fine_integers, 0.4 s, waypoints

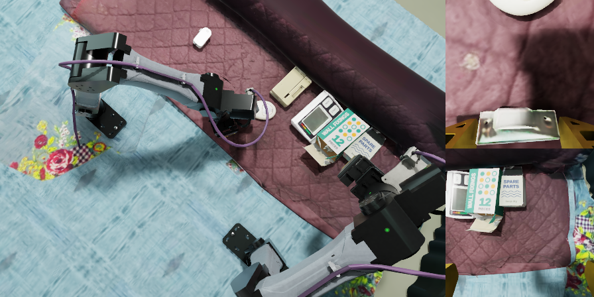R 272 -353 304, 45 -1 -89, -1 -100 0, 93. L 227 9 17, 15 -8 -99, -51 -86 -1, 57. Camera 34 -156 1038, 12 11 -99, 67 -75 0
27188,-35341,30409,30541,-130,7192,9300,22746,863,1717,29865,-8130,2525,5694

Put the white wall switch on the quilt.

27612,-32119,28191,30439,-1746,6931,8103,22648,1013,3131,29888,-8007,2418,7558
